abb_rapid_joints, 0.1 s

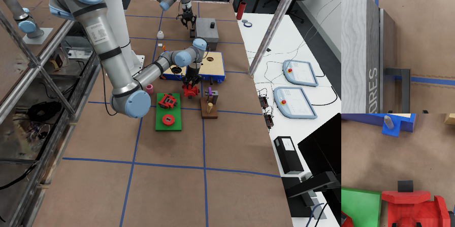R joints 46 -63 98 -99 121 -50, 502 -294 105, -7 -6 -100, 98 19 -8, 29. L joints -47 -96 -107 -111 -110 31, 503 420 116, 24 0 -97, -97 -2 -24, 42. Camera 421 -1147 986, -3 58 -82, 100 6 1
T_ROB_R: MoveAbsJ [45.7,-62.5,97.8,-98.8,121.3,-50.5], vmax, fine, tool0;
T_ROB_R: g_MoveTo 28.6;
T_ROB_L: MoveAbsJ [-47.1,-96.5,-107.0,-110.8,-110.3,31.0], vmax, fine, tool0;
T_ROB_L: g_MoveTo 42.0;

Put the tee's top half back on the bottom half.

T_ROB_R: MoveAbsJ [43.9,-72.5,111.6,-100.3,120.1,-34.4], vmax, fine, tool0;
T_ROB_R: g_MoveTo 0.0;
T_ROB_L: g_MoveTo 41.6;
